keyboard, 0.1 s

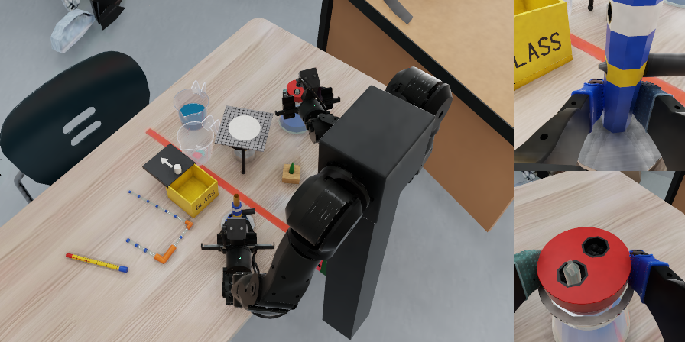R 114 1083 986, -26 34 90, 96 0 28, 62. L -39 1171 657, -2 20 98, 100 0 2, 22. Camera 1206, 1 83 56, 100 -1 0

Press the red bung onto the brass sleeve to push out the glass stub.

R> x40 L> x22
